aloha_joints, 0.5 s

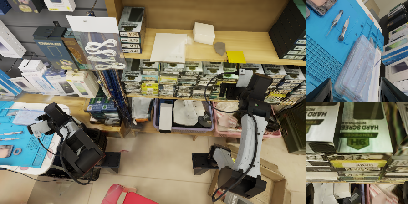R joints -19 52 65 -48 -14 -11, 276 -350 256, 82 -3 -57, -2 -100 1, 98. L joints 47 63 22 15 -37 -66, 140 597 104, 6 94 -35, 66 23 72, 52. Camera -187 3 874, 52 2 -86, 1 -100 -1
[0.822, 1.097, 0.387, 0.265, -0.645, -1.154, 0.53, -0.330, 0.910, 1.130, -0.840, -0.248, -0.186, 1.00]

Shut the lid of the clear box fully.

[0.799, 0.884, 0.476, -0.148, -0.664, -0.895, 0.71, -0.330, 0.910, 1.130, -0.840, -0.248, -0.186, 1.00]
